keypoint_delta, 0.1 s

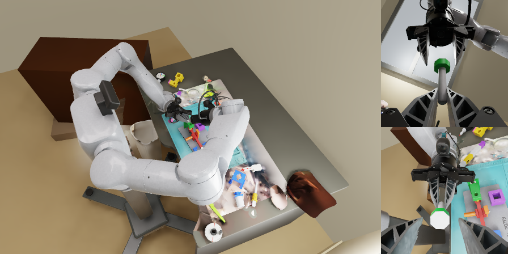R 18 834 623, -53 73 43, 84 38 39, 41. L -15 882 645, 51 -34 -79, -84 -38 -38, 9. Camera 1118, 0 82 57, 100 0 0

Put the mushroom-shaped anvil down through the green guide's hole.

R497503502497498498504502502 L500500500508504504492497497
